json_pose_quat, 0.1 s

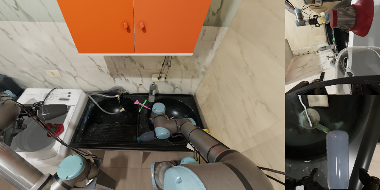R 280 -140 108, 0 1 -100, -96 -28 -1, 87. L 379 749 203, 37 -91 -18, 13 25 -96, 50. Camera -120 -48 971, 67 0 -75, 2 -100 2
{"right": {"position": [0.280, -0.140, 0.108], "rotation": [0.007, -0.801, 0.598, 0.003], "gripper": 0.087}, "left": {"position": [0.379, 0.749, 0.203], "rotation": [0.189, -0.068, 0.766, -0.610], "gripper": 0.050}}

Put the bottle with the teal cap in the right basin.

{"right": {"position": [0.270, -0.140, 0.105], "rotation": [-0.003, -0.807, 0.591, -0.002]}}
